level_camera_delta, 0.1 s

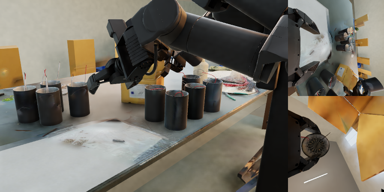R -16 96 1219, -84 -52 -14, 49 -63 -60, 88. L -110 211 702, -40 62 67, 86 1 51, 108. Camera 415, 0 31 95, 100 0 0

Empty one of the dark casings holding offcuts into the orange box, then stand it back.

R499495500500500501460
